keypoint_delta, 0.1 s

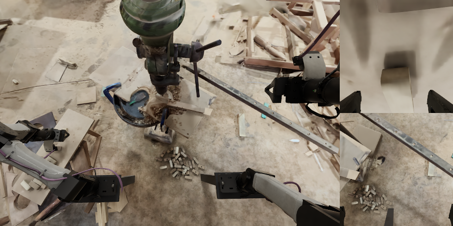R 353 408 229, -2 86 50, 100 0 3, 90. L -637 918 198, 6 97 25, -99 4 11, 59. Camera 718, 1 94 35, 100 -1 0

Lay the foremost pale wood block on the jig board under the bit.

L499506500497499498488503499
